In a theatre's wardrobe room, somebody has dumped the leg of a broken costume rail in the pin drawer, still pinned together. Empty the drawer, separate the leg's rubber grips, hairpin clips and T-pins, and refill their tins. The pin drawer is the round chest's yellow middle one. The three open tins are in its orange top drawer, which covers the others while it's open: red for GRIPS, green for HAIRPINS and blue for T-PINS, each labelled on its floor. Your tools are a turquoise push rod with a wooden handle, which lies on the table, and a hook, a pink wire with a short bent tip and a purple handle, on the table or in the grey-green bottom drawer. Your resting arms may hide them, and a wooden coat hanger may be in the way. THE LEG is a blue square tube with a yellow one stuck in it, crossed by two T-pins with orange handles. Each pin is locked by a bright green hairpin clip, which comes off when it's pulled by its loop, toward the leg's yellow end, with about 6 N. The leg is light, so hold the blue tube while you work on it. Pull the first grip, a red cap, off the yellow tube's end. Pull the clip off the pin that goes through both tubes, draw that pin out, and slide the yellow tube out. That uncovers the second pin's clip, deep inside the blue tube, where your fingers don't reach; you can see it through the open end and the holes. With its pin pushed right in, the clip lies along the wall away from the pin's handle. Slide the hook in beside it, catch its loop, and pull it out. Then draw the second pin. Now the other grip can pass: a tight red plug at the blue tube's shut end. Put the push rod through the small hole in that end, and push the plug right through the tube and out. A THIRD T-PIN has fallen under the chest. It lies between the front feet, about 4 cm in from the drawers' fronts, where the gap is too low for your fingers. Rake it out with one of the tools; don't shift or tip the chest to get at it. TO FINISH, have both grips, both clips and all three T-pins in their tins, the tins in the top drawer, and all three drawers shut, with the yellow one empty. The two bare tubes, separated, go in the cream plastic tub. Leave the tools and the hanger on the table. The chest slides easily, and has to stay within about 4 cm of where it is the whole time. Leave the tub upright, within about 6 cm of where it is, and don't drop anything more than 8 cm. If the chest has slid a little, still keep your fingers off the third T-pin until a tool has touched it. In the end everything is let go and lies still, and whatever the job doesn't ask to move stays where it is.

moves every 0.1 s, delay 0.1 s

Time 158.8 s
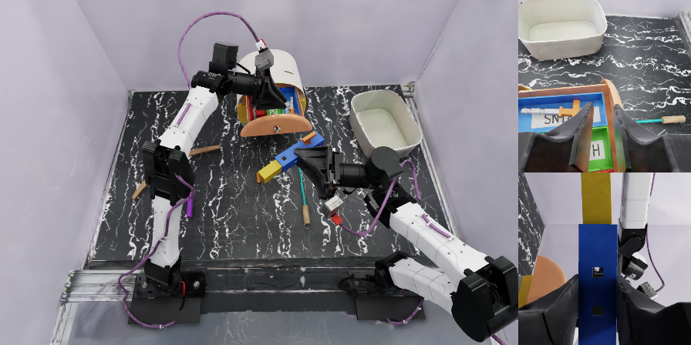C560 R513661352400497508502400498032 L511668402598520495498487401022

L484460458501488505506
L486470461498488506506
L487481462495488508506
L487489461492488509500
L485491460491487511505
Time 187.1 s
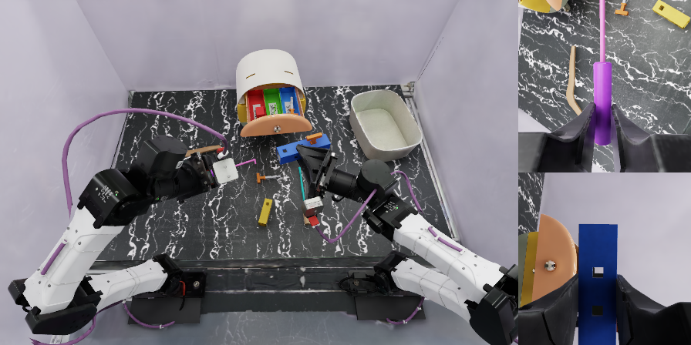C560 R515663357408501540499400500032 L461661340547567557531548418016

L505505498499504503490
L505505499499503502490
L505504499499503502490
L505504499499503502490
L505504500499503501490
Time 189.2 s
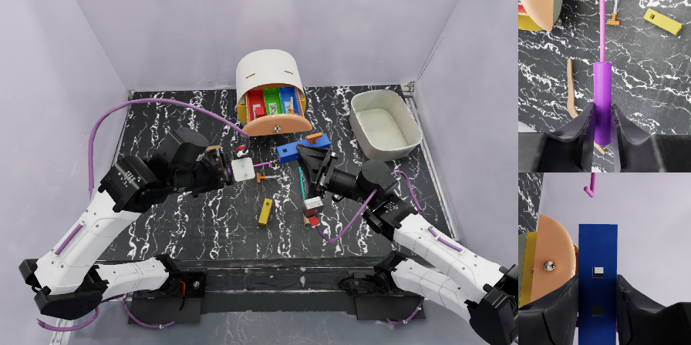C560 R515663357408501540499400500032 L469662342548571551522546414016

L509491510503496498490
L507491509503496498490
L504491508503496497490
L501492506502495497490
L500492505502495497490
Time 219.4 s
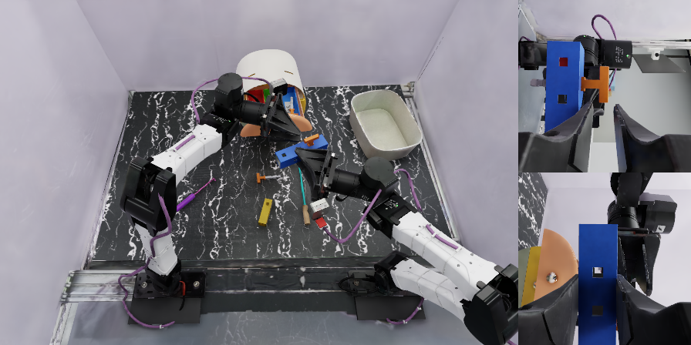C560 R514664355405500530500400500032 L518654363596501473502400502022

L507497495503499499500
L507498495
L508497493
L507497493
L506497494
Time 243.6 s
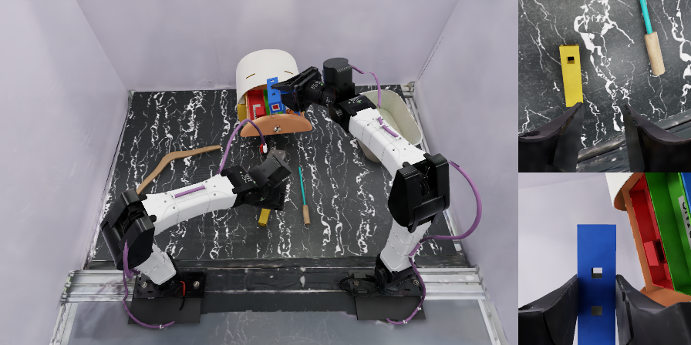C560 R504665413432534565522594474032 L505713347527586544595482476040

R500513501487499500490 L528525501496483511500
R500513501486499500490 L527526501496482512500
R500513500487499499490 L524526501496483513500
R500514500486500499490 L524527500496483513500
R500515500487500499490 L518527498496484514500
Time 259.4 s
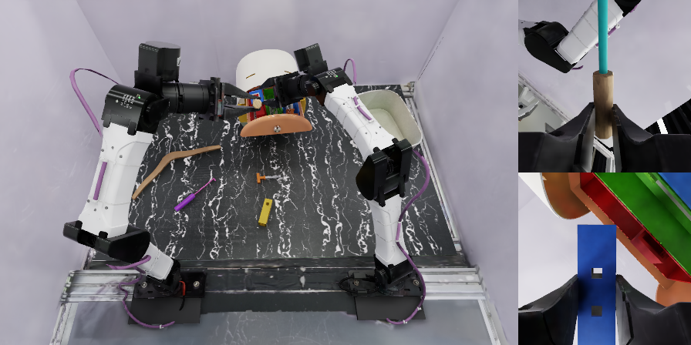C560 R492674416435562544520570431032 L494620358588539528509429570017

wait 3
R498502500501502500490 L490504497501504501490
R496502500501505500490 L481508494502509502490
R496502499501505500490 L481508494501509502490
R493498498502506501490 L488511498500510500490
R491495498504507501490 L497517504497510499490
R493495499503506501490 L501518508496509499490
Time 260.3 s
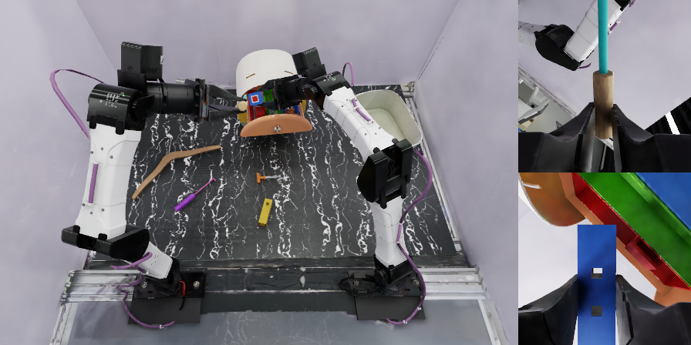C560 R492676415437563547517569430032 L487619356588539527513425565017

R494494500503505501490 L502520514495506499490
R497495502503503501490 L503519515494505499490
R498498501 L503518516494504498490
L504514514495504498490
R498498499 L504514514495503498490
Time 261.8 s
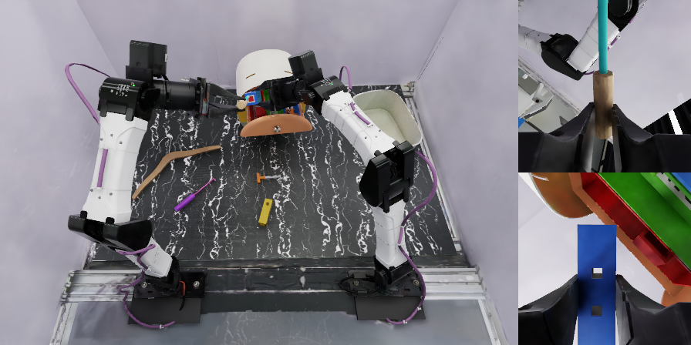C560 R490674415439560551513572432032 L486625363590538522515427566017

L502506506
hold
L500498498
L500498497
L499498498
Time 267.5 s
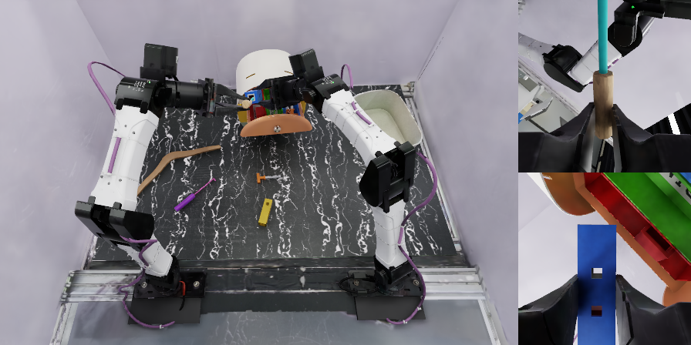C560 R491673415440561552513572431032 L488633370591537519515428567017

R499503501 L499515519
R498503501 L499516519
R499504501 L498516518
R499504501 L498516518
R499505501 L498516518
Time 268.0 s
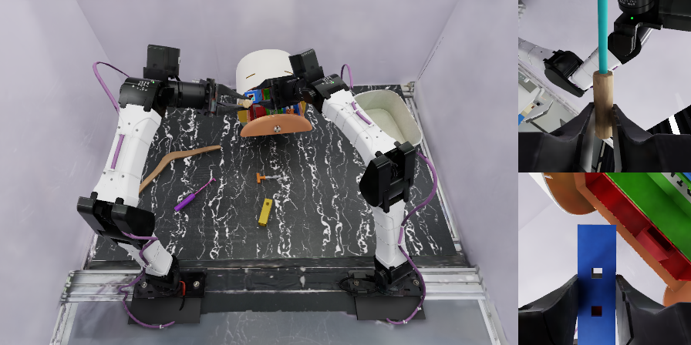C560 R491673415440560552513572432032 L488635373591537520515427567017

R499505501 L499516518
R499505501 L499516518
R499504501 L499516518
R500504501 L499516518
R500505501 L499516518
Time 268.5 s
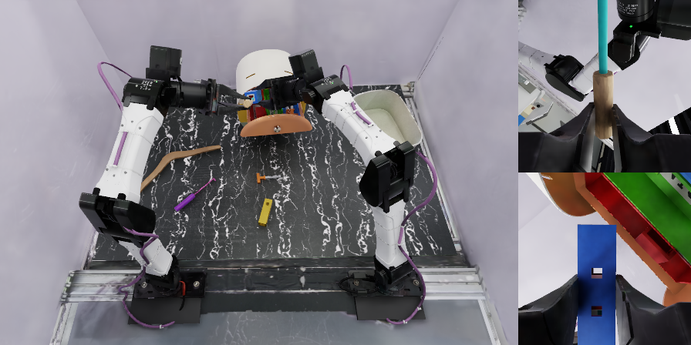C560 R490673415439560552513572432032 L488638375591537520515428567017

R500505501 L499516518
R500505500 L499516518
R500504500 L499516518
R500503500 L499516518
L499514516
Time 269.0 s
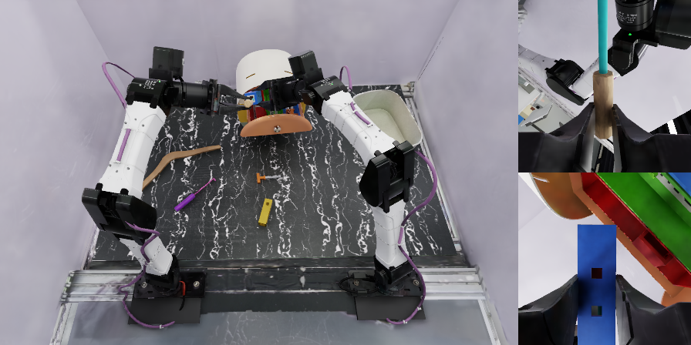C560 R490674415439560552513572432032 L488641378591537519515429568017

L499513516
L499513517
L499515518
L499514517
L499514516
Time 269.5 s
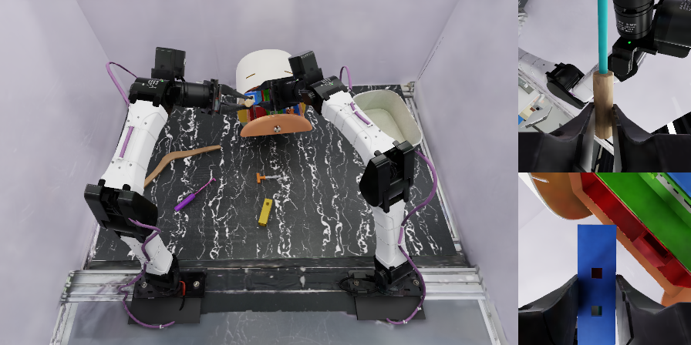C560 R490674415439560552513572432032 L488643380591537519515429569017

L499513516
L499514517
L499514517
L499514517
L499514516
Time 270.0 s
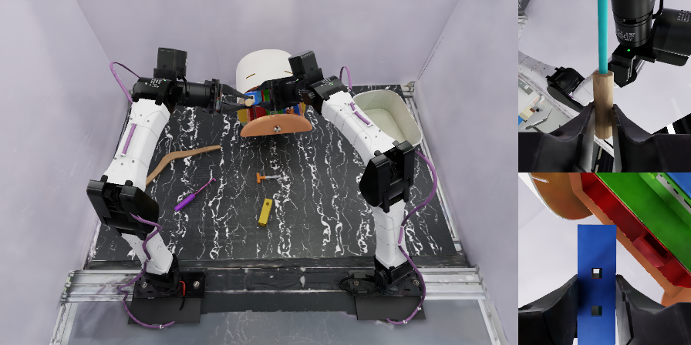C560 R490674415439560552513572432032 L488645382591538519515429569017

L499515517
L499513516
L499514516
L499514516
L499514517
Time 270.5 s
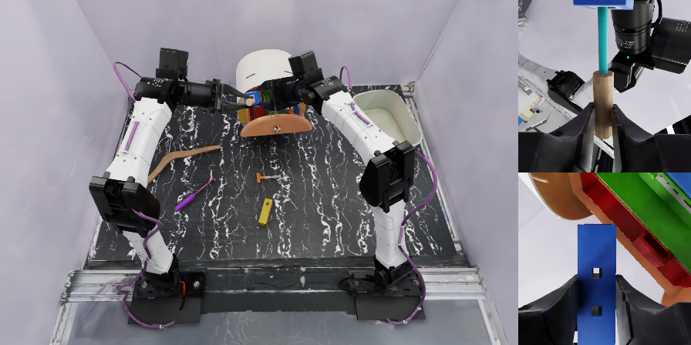C560 R490674415439560552513572432032 L489647384591538519515429569017

L499514516
L499514516
L499514515502501500490
L499515516
L499514515
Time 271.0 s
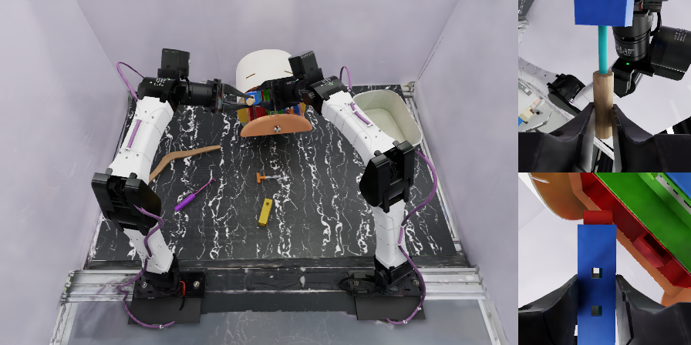C560 R490674415439560552513572432032 L489649386591538519515429569017

L499512513
L499508509
L499506507
L499505506
L499503504
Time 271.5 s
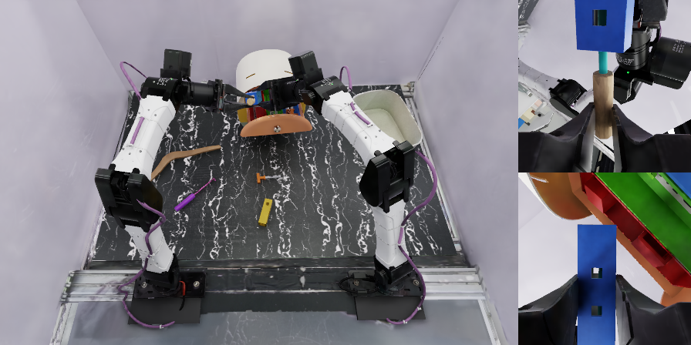C560 R490674415439560552513572432032 L489652389590538519515429568017

L499500502
L499498499
L500497499
L500497499
L500498499
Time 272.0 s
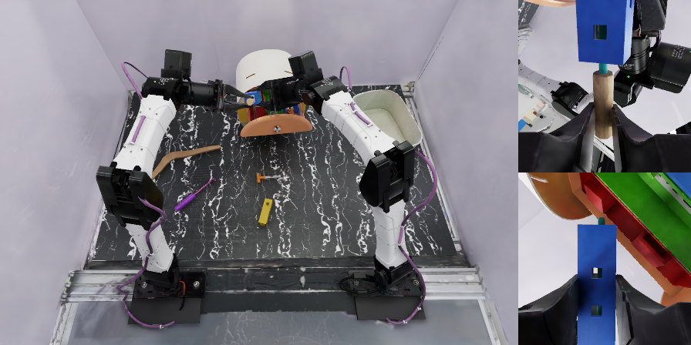C560 R490674415439560552513572432032 L488653390590538520516428568017

L500497499
L500498499
L500498499
hold
hold
L499489489
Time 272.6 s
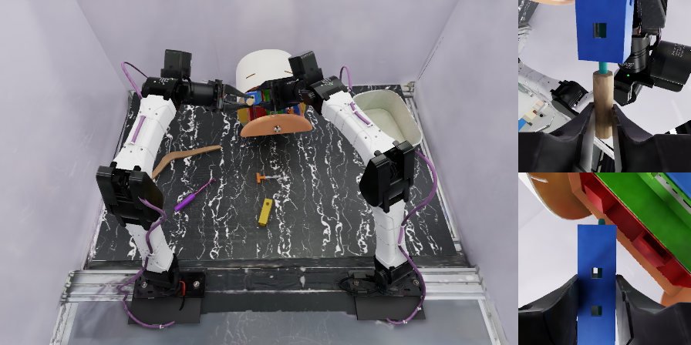C560 R490674415439560552513572432032 L488653390591538519516428568017

L498478478
L498473471
L497464461
L497457454
L497459456
L498460456
L498462457
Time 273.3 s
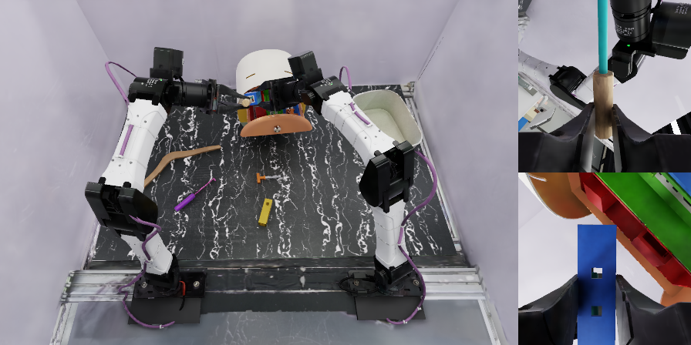C560 R490674415439560551513572432032 L487642380591537520515427566017

L499466460497499501490
L499464458
L499463455
L499464455
L495485456503497506490
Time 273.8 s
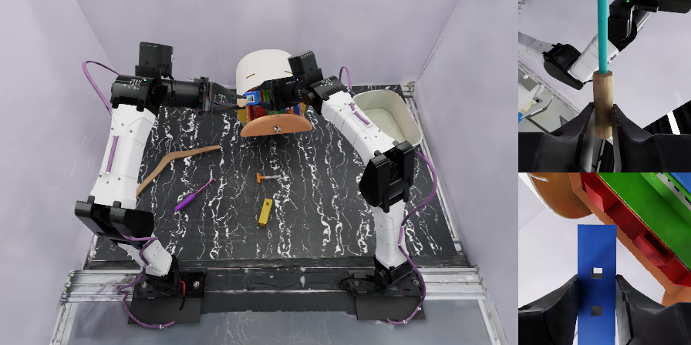C560 R490674415439560552512572431032 L486631369591536519515427567017

L491507459506495512490
L488530468509494517490
L487544478511494520490
L489549489511495519490
R501492500 L489552495512496520490
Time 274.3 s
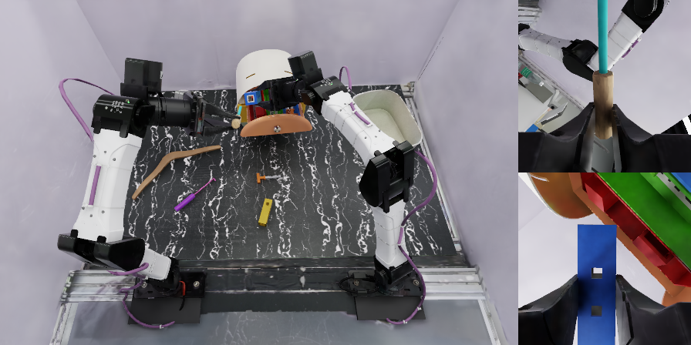C560 R490674415439560552512572431032 L482633355586544525521424562017

R501484500 L489550497515497521490
R500479500 L489543497516498519490
R500476501 L488542496518500520490
R501485500 L487543496519500520490
R501495500496500497490 L488540498517501519490
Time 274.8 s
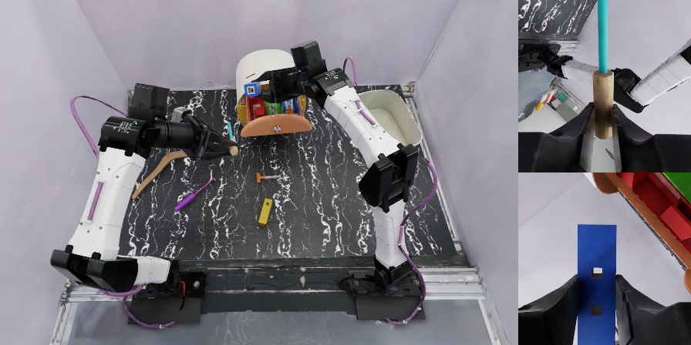C560 R490663414438557554511575434032 L479651352576557530535424555017

R503498496495500497490 L488542498517502520490
R505496493495500497490 L487542499517502521490
R505497491496500498490 L488540499516502520490
R506491490497500498490 L486541499516503521490
R506489489 L485541500517504521490
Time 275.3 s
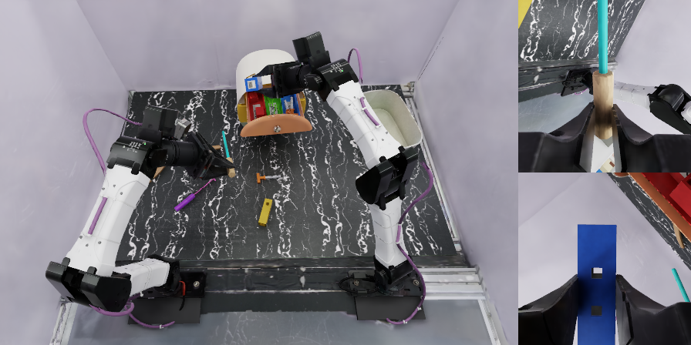C560 R491658412439559553512573432032 L476667348566567535553427543017

R507485489 L486538501515504519490
R504489493 L486540500515505520490
R502499496 L485540501515506521490
R501502498 L486536501514505520490
R515504505502501493490 L485537501514506521490
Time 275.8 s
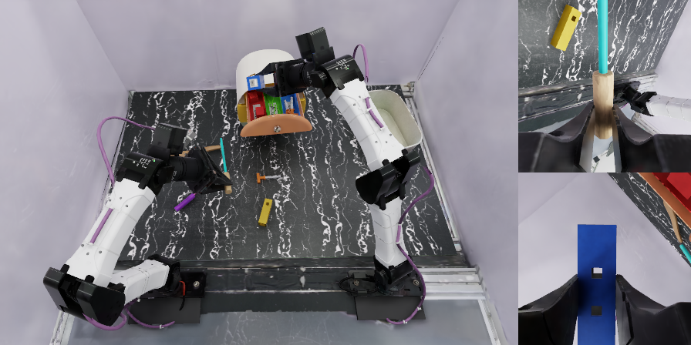C560 R493654409439560552513572431032 L472682345555575537570435529017

R529505511506502487490 L484539502514507522490
R530505512507502487490 L486533502513506519490
R537513517507503483490 L485535502512507520490
R543521519506504480490 L484535503513508521490
R538519516506503482490 L485531503511507519490
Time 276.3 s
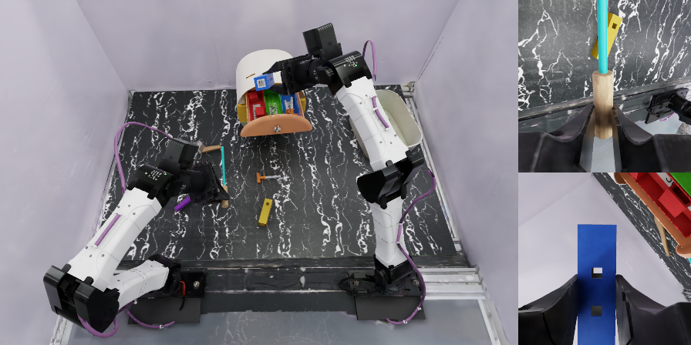C560 R500654411446563556520575437032 L469696343544581538584448515017

R541519517507502481490 L485532502510508520490
R543519516507502480490 L484531503511508520490
R540515513507502481490 L486529503510508519490
R543510512508502481490 L485531502509508520490
R546506511510501480490 L485529504509509520490
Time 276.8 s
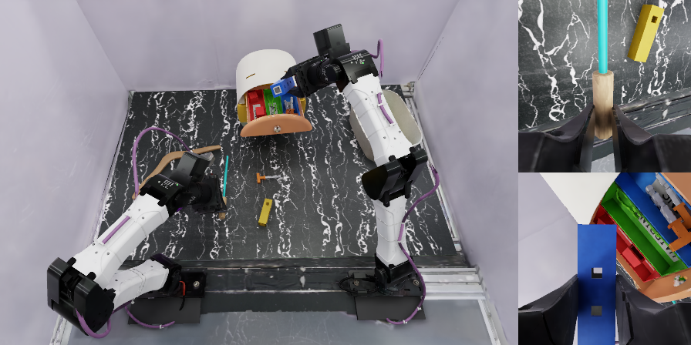C560 R513664417462570560536571440032 L466708340534587537593464501017

R543502510510501482490 L485528505508508519490
R545503513511501482490 L485530504506509520490
R546504515511500481490 L485530504506509521490
R544506515510500482490 L486528503505509520490
R546507516510500481490 L485529502505508519490
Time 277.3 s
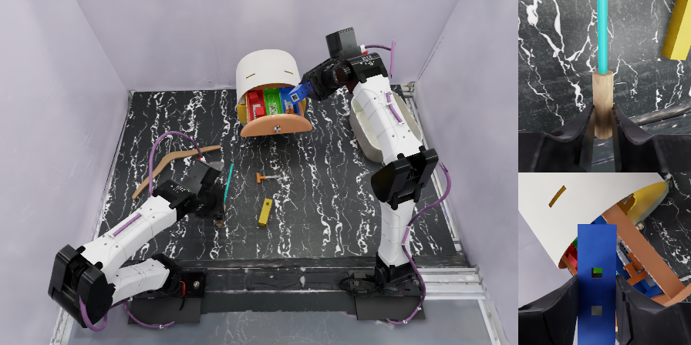C560 R528670419477573564551565444032 L464719338523590536597480487017

R546508516509500481490 L485529503505507518490
R546508516509499481490 L485530504505507517490
R547508517509499481490 L488529505505505514490
R548509517508499480490 L490527507506502510490
R549509516508499480490 L492525507507500507490
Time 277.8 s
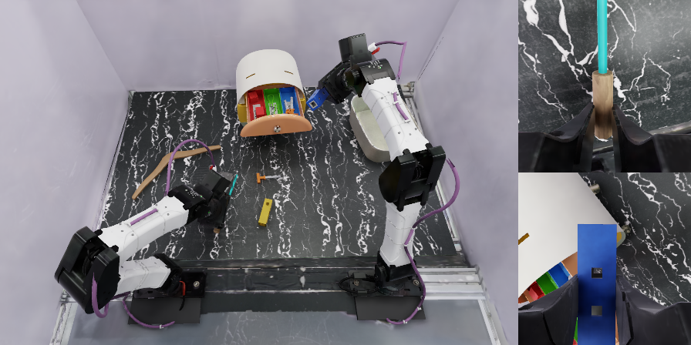C560 R543679424491574567565555448032 L461730337514594532597494476017

R537502513507499485490 L493518507507499506490
R537503513506499485490 L494510508506499505490
R539502514506498485490 L495503508506499505490
R544509516505498483490 L494501507505499505490
R538508512504499486490 L492501505504499506490
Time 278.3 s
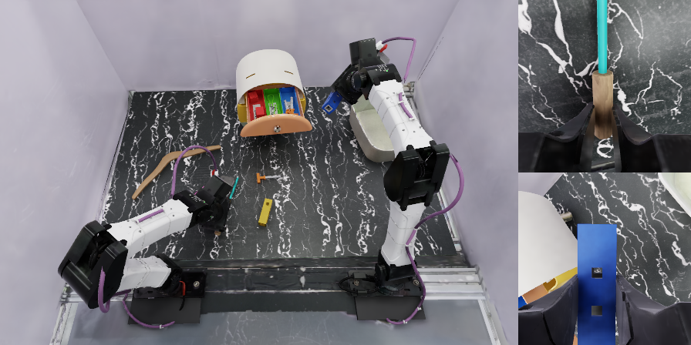C560 R555684428502572569576545452032 L461735337513593534597495476017

R540509514503499485490 L491502504504499506490
R539512515502498485490 L492502503504499506490
R544517517501498483490 L494502502503499504490
R538519515500499486490 L495501501502499503490
R540526516498499485490 L497500501
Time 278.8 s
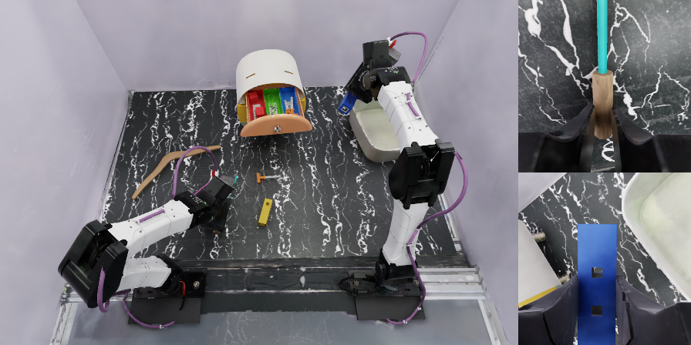C560 R568687432510569572583534456032 L460735338509592537597500476017

R540531517497498485490
R544534518496497484490
R538529515497499487490
R540528516496499487490
R540526517496498486490
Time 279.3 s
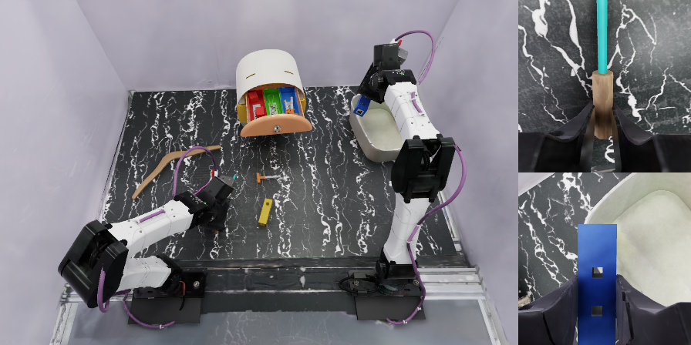C560 R581694436518569570589520458032 L459735339508592538597502476017

R545527520496497485490
R538519518498498488490
R539518519499498488490
R537517519500497488490
R535517521501497489490
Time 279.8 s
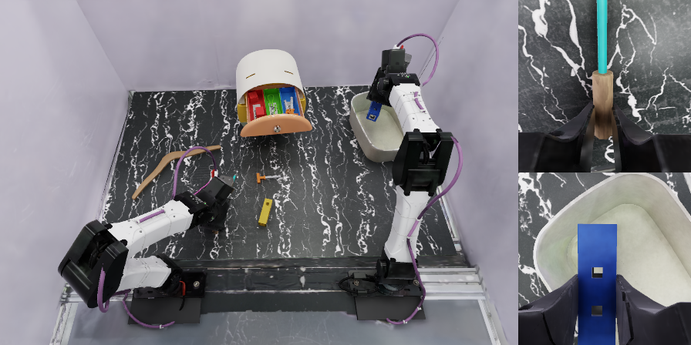C560 R593704439523571567592506461032 L459735339508592538597502476017

R528530517500498491490
R520539513501500494490
R512533510502500496490
R508539506501501497490
R507538506
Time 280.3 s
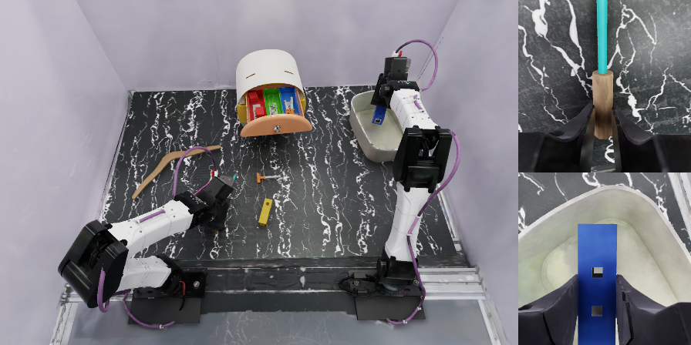C560 R599713443526570567594499465032 L459735339508592538597502476017

R507539507
R507532506
R507530505
R507525504
R507524503
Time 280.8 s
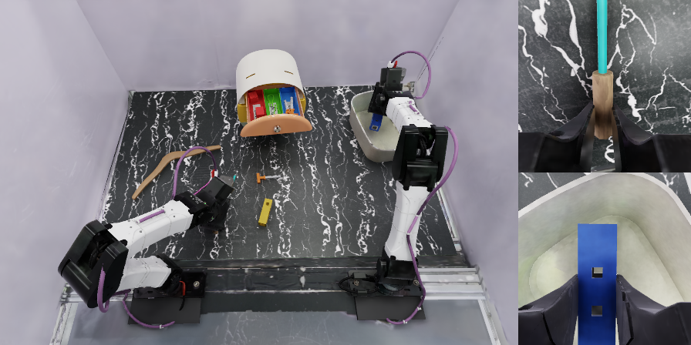C560 R599722443526569568594499465032 L459735339508592538597502476017

R507525503
R506525502
R506525501
R506525501
R507525501
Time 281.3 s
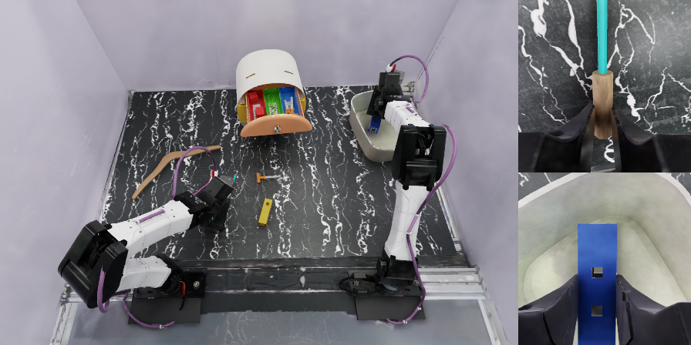C560 R599726444526568569594499465032 L459735339508592538597501476017

R507524501
R506522500
R506520499
R505518499
R506516499
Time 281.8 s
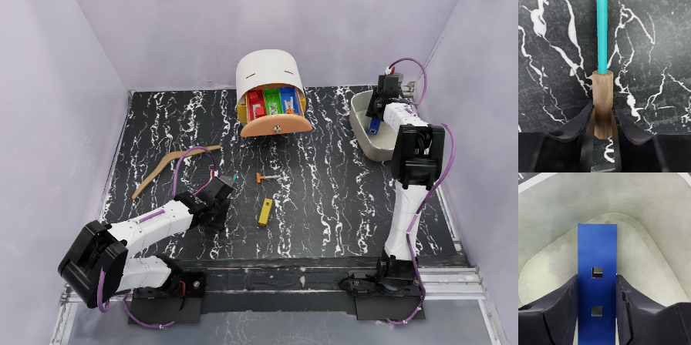C560 R600728444526568569594499465032 L459735339508592538597501476017

R505515500
R506515499
R505515499
R503512499
R503506499
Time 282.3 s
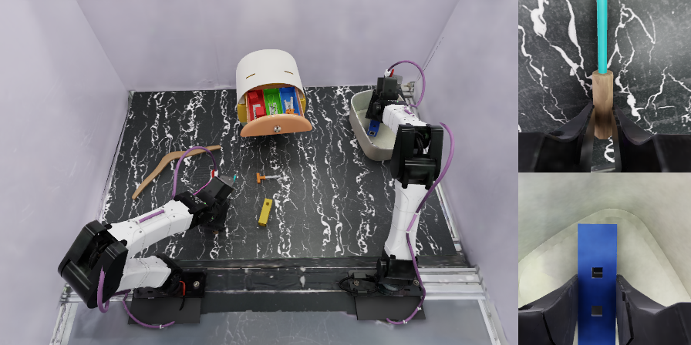C560 R600732444527568568593498464032 L459735339508592538597501476017

R502498501
R502498500
R501498500
R501498500
R501498500
R501498500
R501498500
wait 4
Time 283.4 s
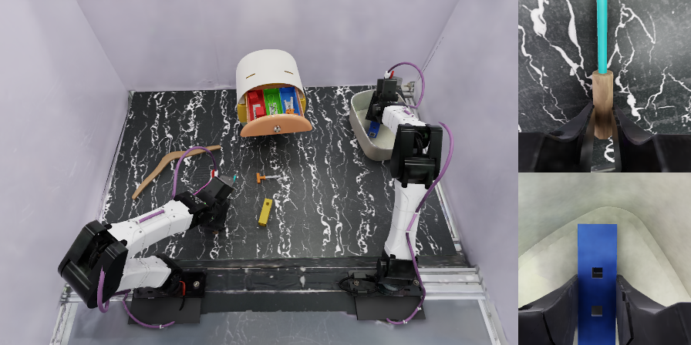C560 R601733444528568567593498464032 L459735339508592538597501476017

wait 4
R499498500
R500498500500500500516 L500500500500500500516
R500498500500500500516 L500500500500500500516
R499498500500500500515 L500500500500500500515
R500498500
R500498501
R499498501
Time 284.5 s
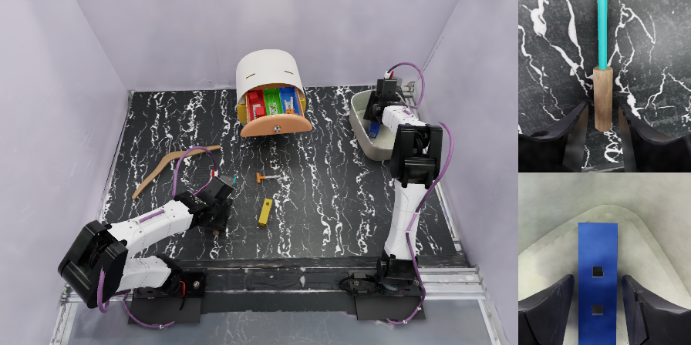C560 R601733444528569567593497464047 L459735339508592538597501476031

R500498501
R500480501 L500483500
R500462501 L500467501
R500450501 L510465513505497499500
R499443500 L520471526510494499500
R499447497 L520487527510492501500
R496449490 L521496532512490502500
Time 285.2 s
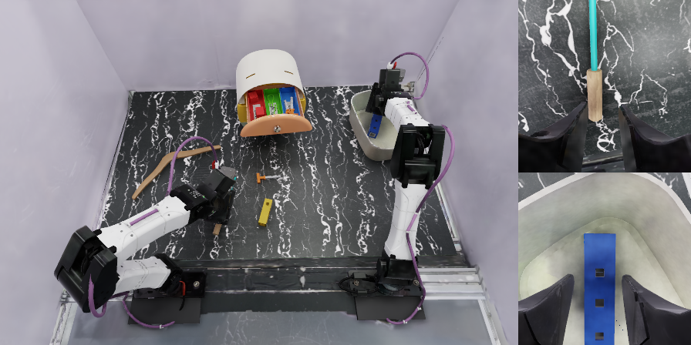C560 R601723445528569567593497464047 L463726342510590542597500477031

R493453484499499501500 L524496541516488501500
R491457481 L527493545519487499500
R485465473498499502500 L529491548520487498495
R479473465497498503500 L528490548521487497495
R474483456495498503500 L528490548521487497500
